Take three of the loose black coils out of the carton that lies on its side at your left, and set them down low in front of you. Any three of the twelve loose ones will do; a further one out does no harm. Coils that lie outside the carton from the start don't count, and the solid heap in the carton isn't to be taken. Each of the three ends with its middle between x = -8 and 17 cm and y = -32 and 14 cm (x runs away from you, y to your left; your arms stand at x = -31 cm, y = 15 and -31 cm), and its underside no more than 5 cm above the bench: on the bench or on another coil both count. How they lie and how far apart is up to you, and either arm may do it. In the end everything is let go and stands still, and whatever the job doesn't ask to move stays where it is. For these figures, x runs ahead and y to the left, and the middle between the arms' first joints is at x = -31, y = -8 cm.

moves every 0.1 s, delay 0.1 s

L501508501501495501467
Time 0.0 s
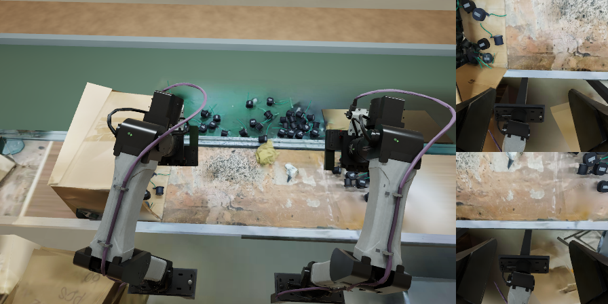C559 R574663338501589546600503493087 L460664344500587549600502497087

L503517502502489502467
L503527503503481503480
L502527504507475504500
L499526507511470505500
L497525509513468506500
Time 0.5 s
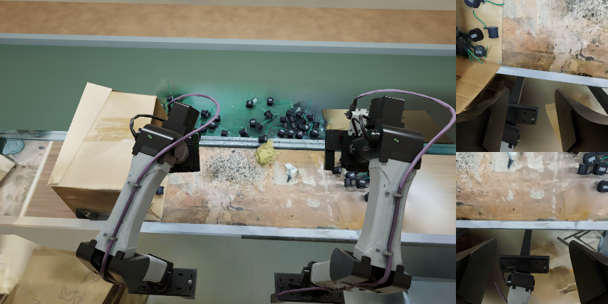C559 R574663338501589546600503493087 L463676343491589545599506509055

L496526510513467506500
L494526511514466506500
L492527511513466506500
L491530511512466507500
L489533511511466508500
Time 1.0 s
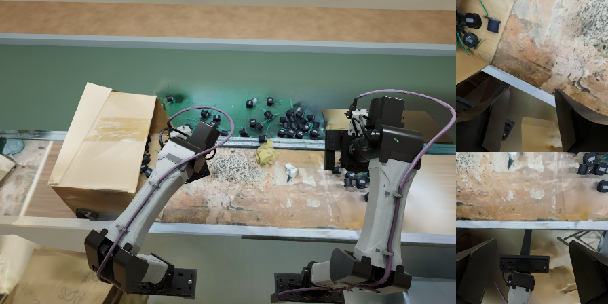C559 R574663338501589546600503493087 L464690345470584545590509543055

L488535509510467508500
L485534508510468508500
L482533507510468509500
L478532507510469509500
L474531505509469510500
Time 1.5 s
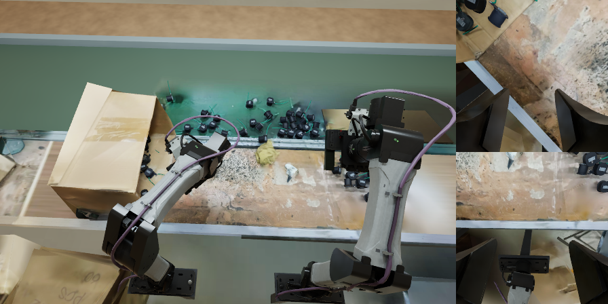C559 R574663338501589546600503493087 L462705347451580536569510571055

L469528504509469510500
L464526504508469510500
L459523502508469511500
L457519501507471511500
L466511499505479510500
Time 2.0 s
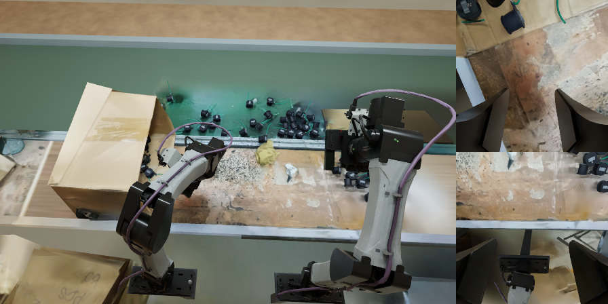C559 R574663338501589546600503493087 L454720350435574518534507594055

L468506498503482510500
L469504497502484510500
L468504496501485510500
L471501495500487509500
L475498495499490509500
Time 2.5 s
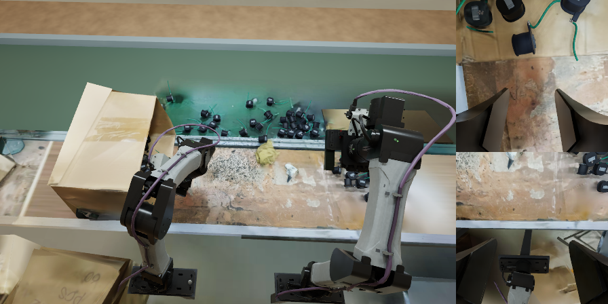C559 R574663338501589546600503493087 L445725351430571506511502599055

L477497494499492509500
L478496494498492509500
L479495494498493508500
L479495494497493508500
L479494494497494508500
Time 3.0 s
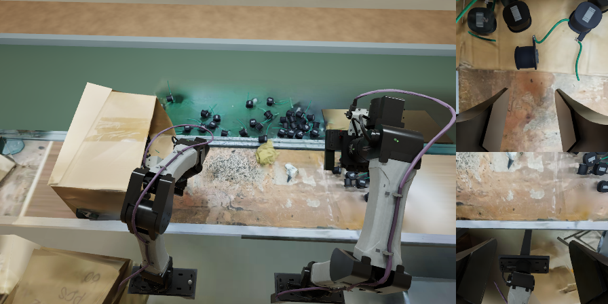C559 R574663338501589546600503493087 L440727352429570500500499600055

L481493495497495508500
L484492494496497508500
L487491494496498508500
L488491494495499508500
L488491493495499508500
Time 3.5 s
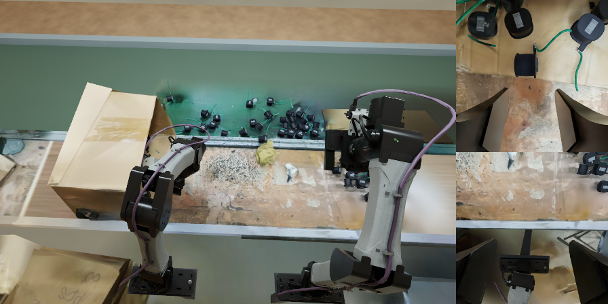C559 R574663338501589546600503493087 L438728352428570498494498600055

L488490492495500507500
L489491491494500506500
L491493491495500505500
L495495492496500503500
L498498494496500502500
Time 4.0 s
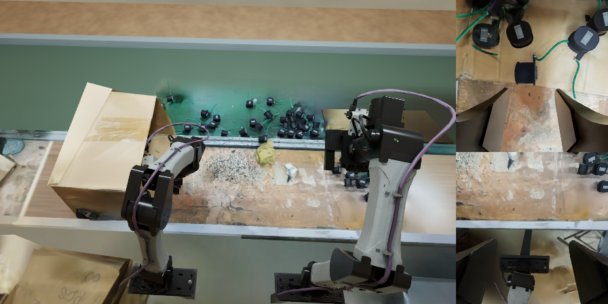C559 R574663338501589546600503493087 L435726352425566496494499600055

L499500496
L500500498
hold
hold
hold
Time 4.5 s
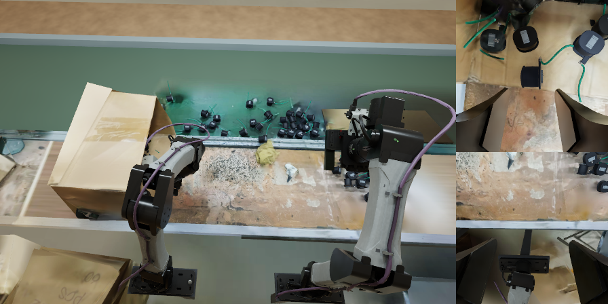C559 R574663338501589546600503493087 L435725350423564494494502600055

hold
L496510500
L491520499
L484526499
L481529499
L486522503
L492515505502503499500
L498510506502503500493
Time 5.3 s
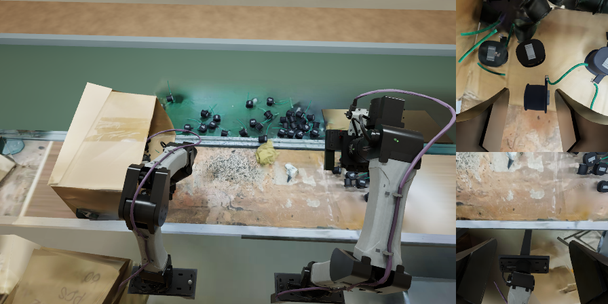C559 R574663338501589546600503493087 L429732349424564491491503600055

L499507504502503500493
L500506503501502500460
L501505502501502500460
L502505502501502500467
L503505501500502500476
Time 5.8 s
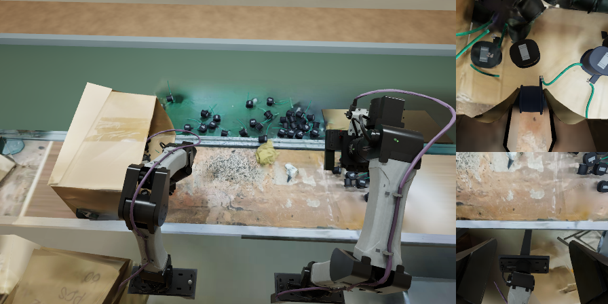C559 R574663338501589546600503493087 L429732350424564493492502600025

L505497501500502500476
L507489501500502500476
L512479502
L517469502
L514473502
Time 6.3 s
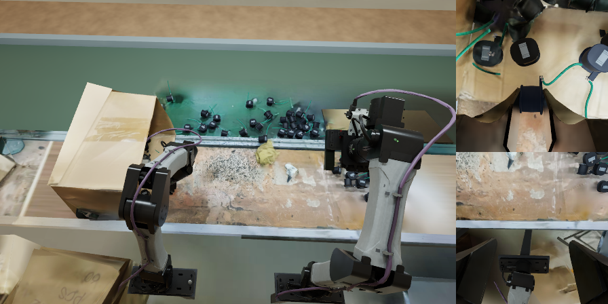C559 R574663338501589546600503493087 L430730350424564494494502600025

L508482497
L504489494
L504491496
L503492498
L503493500503499498490
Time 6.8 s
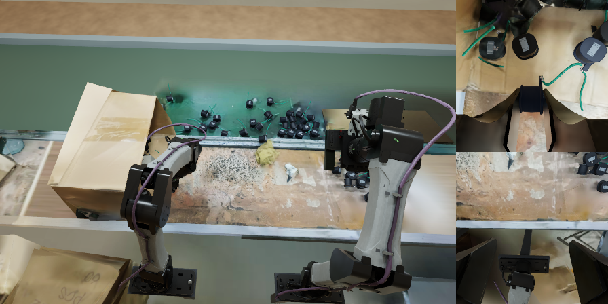C559 R574663338501589546600503493087 L432727350423563493494504600025

L503493501503499498490
L504495501502500498490
L503499501
L502502500
hold
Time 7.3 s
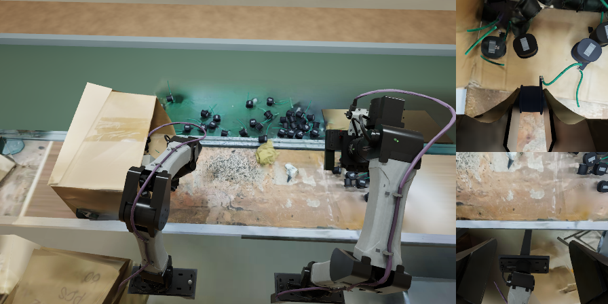C559 R574663338501589546600503493087 L433724350424564494494502600025

hold
hold
hold
L510502504500503500490
L520503508500506500490
L532507514500510500490
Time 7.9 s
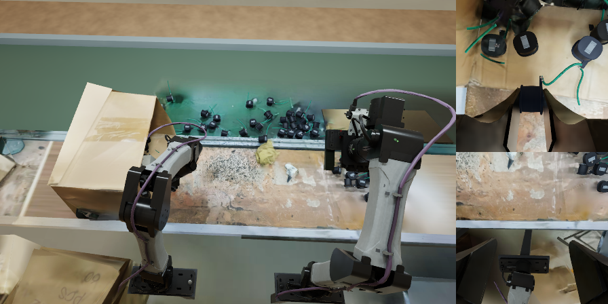C559 R574663338501589546600503493087 L434724351424565495495501600025

L537512517499512500490
L530516514498509501490
L529520514497509501490
L529521516498510501490
L528520517499509501490
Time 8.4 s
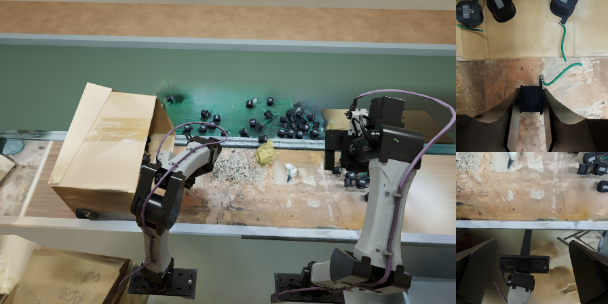C559 R574663338501589546600503493087 L448726356424565507510501599025

L527520516499509501490
L523519516499508501490
L519517514500507501490
L516516512500507501490
L511515510499505501490
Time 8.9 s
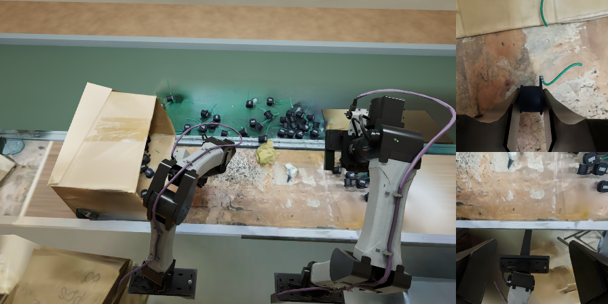C559 R574663338501589546600503493087 L458729360426565515521501598025

L506516509499504501490
L502518508
L500520505
L499522504
L498522502499501502490
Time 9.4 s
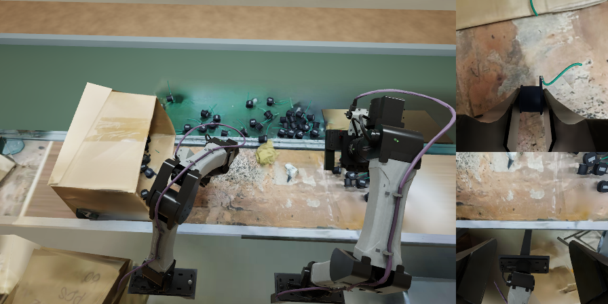C559 R574663338501589546600503493087 L461731362427566518524499597025

L497522500498501503490
L497520499497501503526
L497518499497501503526
L497516499498501503522
L497515499498501503500
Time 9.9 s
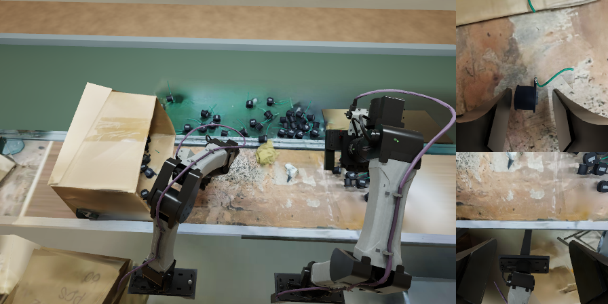C559 R574663338501589546600503493087 L461733362427566518524499597049

L497515499498501503500
L496513499498501503500
L497508500
L498502501
L498499501
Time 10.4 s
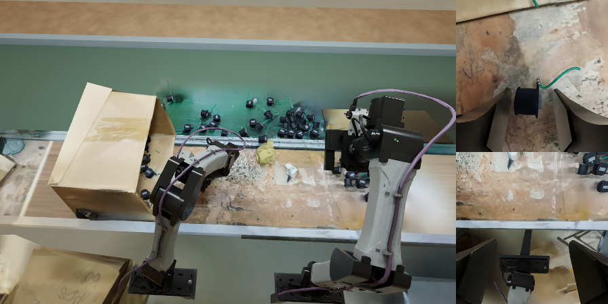C559 R574663338501589546600503493087 L460737362426565517524502597050

L498499500
hold
hold
hold
L501486499
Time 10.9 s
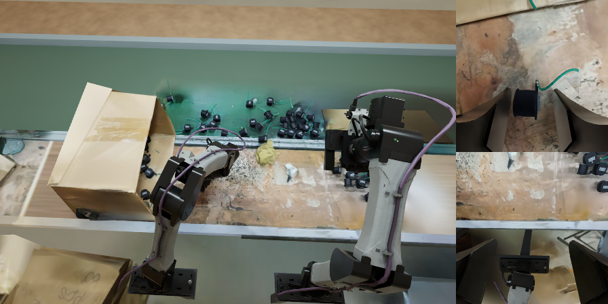C559 R574663338501589546600503493087 L460737362426564518525501597050

L502473499
L502464499
L502456501
L488460493501500499505
L474464486501500499505
L475473485
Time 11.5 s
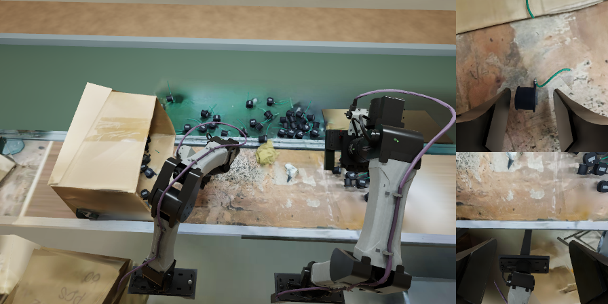C559 R574663338501589546600503493087 L459729361426564518526503597052

L468482486
L467490488
L461493485503499499500
L474490495505499498500
L476490499507495500500
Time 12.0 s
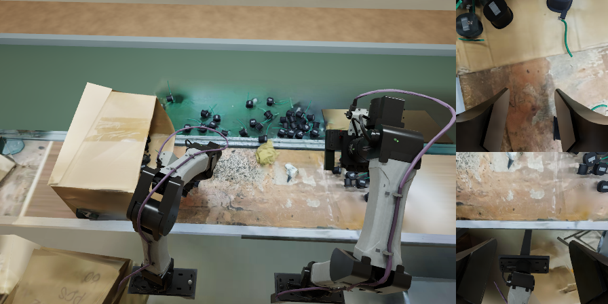C559 R574663338501589546600503493087 L444727353424564513524508597054

L476492498507492502500
L471493493506489504500
L477491495506490503500
L481489497507491502500
L483490495507491502500
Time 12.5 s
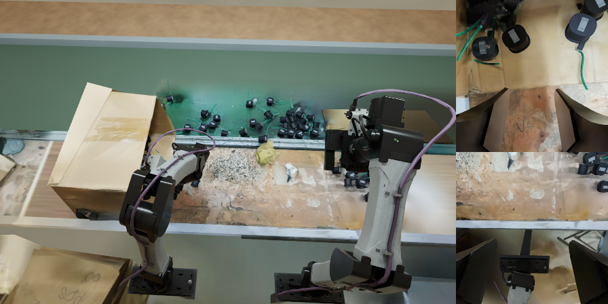C559 R574663338501589546600503493087 L435727351421561508515507599054

L482491493506491502500
L484490494506492502500
L487489495505493502500
L488489495505493502500
L489489494505494502500
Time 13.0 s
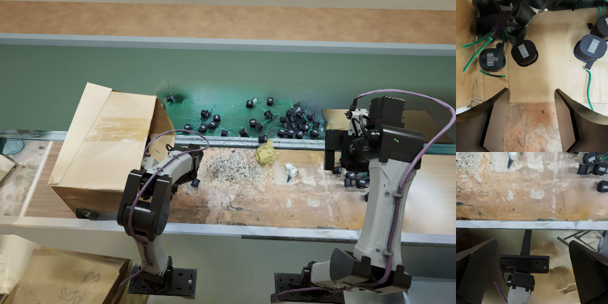C559 R574663338501589546600503493087 L430727349419558503508505600054

L488490493504494502500
L489490492503494502500
L491489495503495501500
L494489495503496501500
L496490496503497500500
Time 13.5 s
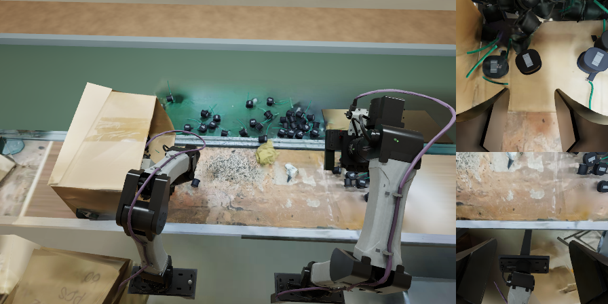C559 R574663338501589546600503493087 L427727348418557501504504600054

L496490496502497500500
L496490496502497500500
L497490496502497500500
L498491497503498500500
L499493499
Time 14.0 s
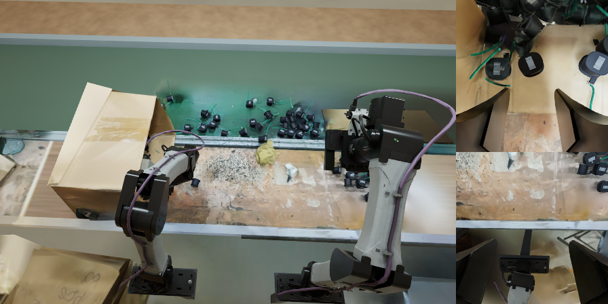C559 R574663338501589546600503493087 L427726347417556500502503600054

L499496499
hold
hold
hold
hold
L489511501499500500490
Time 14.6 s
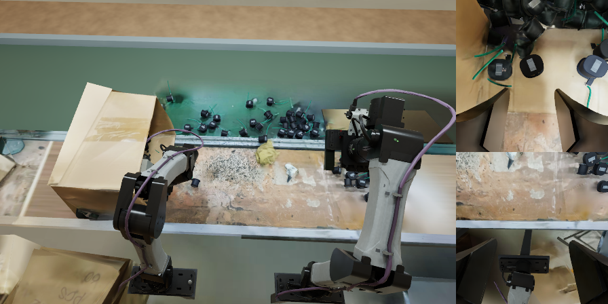C559 R574663338501589546600503493087 L426725347417556500501501600054

L479522501499500500490
L473527504500500500494
L474526509502502499500
L484518515504504500500
L488515509501503499500
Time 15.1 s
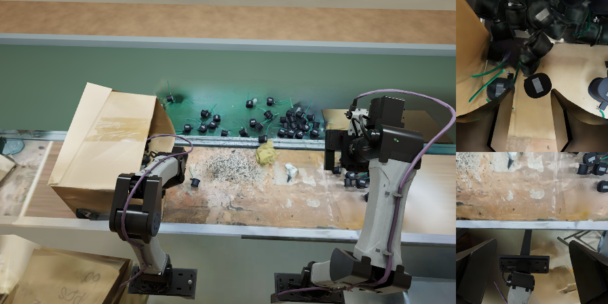C559 R574663338501589546600503493087 L418731345417556497498502600045

L496508510501504500500
L501505512502504500500
L502504510502503500460
L503503509501502500460
L504503509501502500467
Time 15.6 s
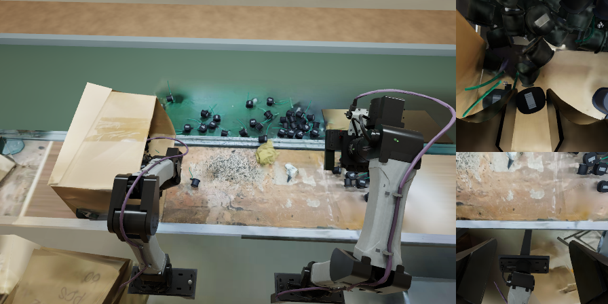C559 R574663338501589546600503493087 L416733346417556498499502600034

L505502508501502500467
L506495508501502500467
L508488508
L513477508
L517468508
L514473507
